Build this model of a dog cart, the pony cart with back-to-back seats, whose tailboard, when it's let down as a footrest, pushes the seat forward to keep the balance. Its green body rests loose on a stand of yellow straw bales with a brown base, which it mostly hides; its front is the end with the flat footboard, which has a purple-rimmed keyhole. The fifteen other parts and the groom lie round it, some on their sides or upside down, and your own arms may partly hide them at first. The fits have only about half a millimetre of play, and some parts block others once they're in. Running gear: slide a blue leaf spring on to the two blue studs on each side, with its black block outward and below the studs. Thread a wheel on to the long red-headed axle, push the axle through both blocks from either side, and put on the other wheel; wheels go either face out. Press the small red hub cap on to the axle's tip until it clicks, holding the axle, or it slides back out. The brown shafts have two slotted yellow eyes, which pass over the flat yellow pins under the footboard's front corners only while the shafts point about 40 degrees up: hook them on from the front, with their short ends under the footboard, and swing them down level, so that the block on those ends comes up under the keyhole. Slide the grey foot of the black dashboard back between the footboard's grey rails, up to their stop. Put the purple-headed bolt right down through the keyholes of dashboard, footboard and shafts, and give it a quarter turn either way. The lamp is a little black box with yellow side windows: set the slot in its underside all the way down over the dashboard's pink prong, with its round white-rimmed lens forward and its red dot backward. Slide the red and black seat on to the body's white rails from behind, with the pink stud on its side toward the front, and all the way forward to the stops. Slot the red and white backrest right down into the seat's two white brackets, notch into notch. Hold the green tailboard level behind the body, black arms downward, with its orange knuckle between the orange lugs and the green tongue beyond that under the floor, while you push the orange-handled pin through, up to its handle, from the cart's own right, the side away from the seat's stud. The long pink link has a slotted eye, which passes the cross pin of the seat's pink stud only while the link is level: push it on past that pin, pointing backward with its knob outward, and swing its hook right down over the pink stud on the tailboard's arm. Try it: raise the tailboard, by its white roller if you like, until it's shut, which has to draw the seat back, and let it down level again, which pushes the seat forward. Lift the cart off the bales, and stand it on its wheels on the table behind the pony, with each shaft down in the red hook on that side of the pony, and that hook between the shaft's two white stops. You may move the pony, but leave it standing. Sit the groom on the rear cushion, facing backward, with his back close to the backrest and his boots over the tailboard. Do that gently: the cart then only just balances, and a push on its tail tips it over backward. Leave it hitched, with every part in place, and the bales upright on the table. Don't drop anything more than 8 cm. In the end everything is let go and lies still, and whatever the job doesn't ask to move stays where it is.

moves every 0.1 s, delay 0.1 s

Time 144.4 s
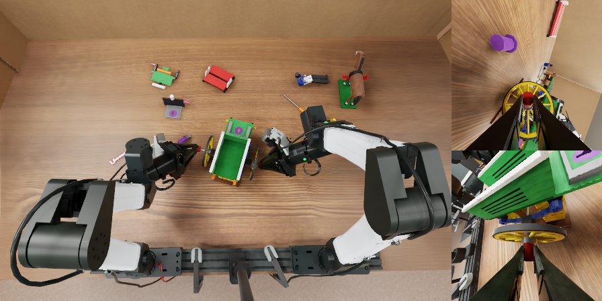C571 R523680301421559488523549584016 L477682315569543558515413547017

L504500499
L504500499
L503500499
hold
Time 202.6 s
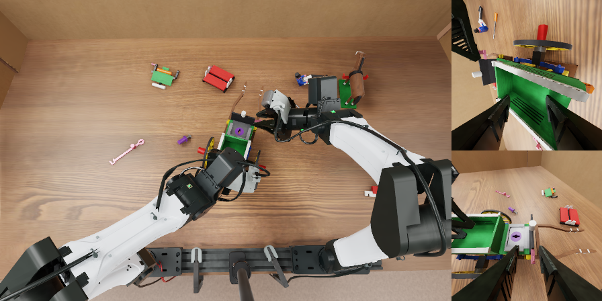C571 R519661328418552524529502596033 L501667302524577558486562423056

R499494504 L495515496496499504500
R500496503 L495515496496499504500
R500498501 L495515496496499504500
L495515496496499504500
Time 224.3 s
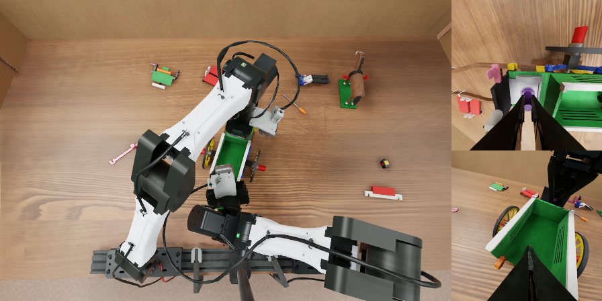C571 R497671296494543590598485514000 L510669326501600500477500403012

R502515495495497497500 L499503501499473500490
R503515495495497496500 L499503501499471500490
R503515495494497496500 L499503501499471500490
R502515495495497497500 L499503502500470500490
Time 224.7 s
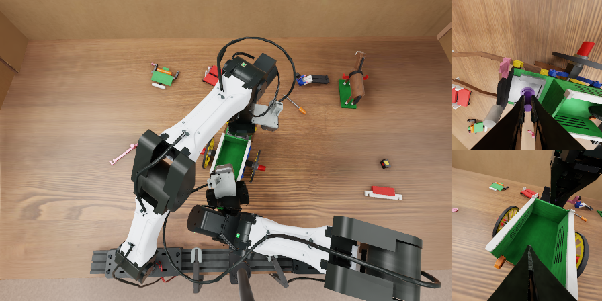C571 R497671296494543590598485514000 L510669326501600500500500400012

R502514495495497497500 L499502502500470500490
R502514495495497497500 L498502501499470500490
R503515495495497496500 L498502501499470500490
R502515495495497497500 L498502502499470500490
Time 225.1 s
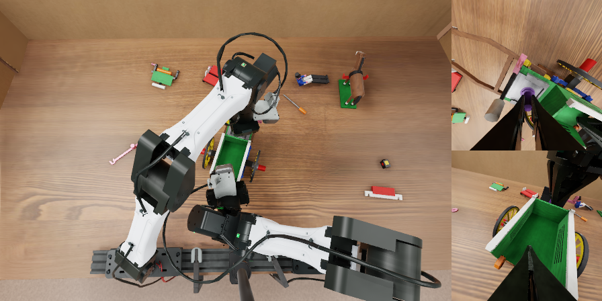C571 R497671296494543590598485514000 L510669326501600501527500404012

R502515495495497497500 L498501502500470499490
R503515495495497496500 L498501502500469499490
R503515495494497496500 L497501502499469500490
R503515495495497496500 L497501502499469500490
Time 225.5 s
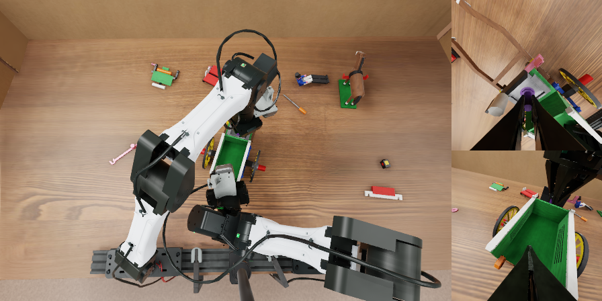C571 R497671296494543590598485514000 L509669326501600501551501414012

R502514495495497497500 L498501503499468499490
R502514495495497497500 L498501503499469499490
R502515495494497497500 L498501503499469499490
R502515495494497497500 L498501502499469499490
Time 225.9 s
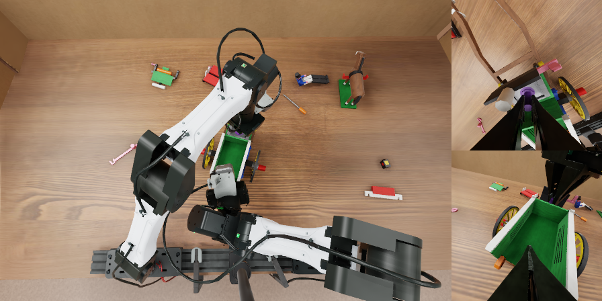C571 R497671296494543590598485514000 L509669326500600502570501428012

R502514495495497497500 L498501502499469499490
R502514495495497497500 L498501502499470499490
R502515495494497497500 L498501502499470499490
R502515495494497497500 L498501502499474499490
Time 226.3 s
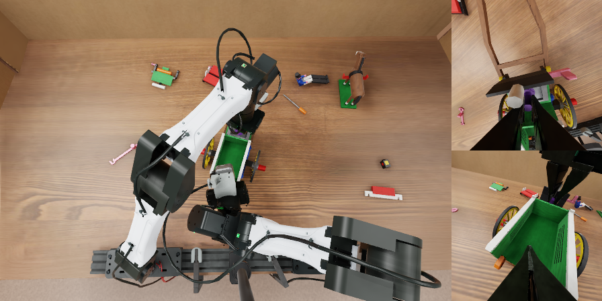C571 R497671296494543590598485514000 L508669326500600502588501453012

R502514495495497497500 L498501501499477499490
R502514495495497497500 L498501501499484499490
R502514495495497497500 L498501501499489500490
R502515495494497497500 L498501501499493500490
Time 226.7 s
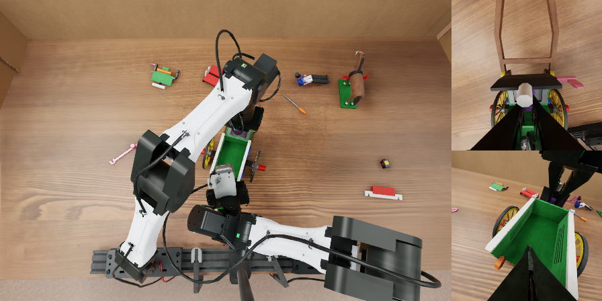C571 R497671296494543590598485514000 L508669326500600502595501469012

R502515495494497497500 L499501501499495500490
R502514495495497497500 L499501501498496499490
R502514495495497497500 L499501501498497499490
R502515495494497497500 L499501501
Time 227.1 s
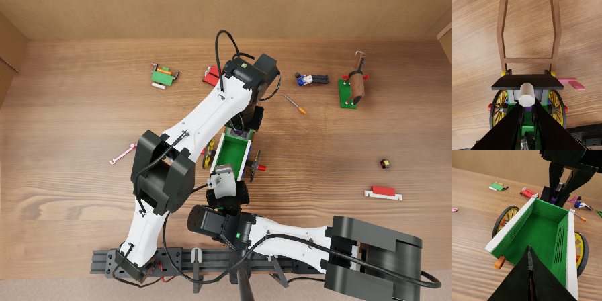C571 R497671296494543590598485514000 L508669326500600502596501473012

R502515495494497497500 L499501502
R502514495495497497500 L499501501
R502514495495497497500
R502515495495497497500
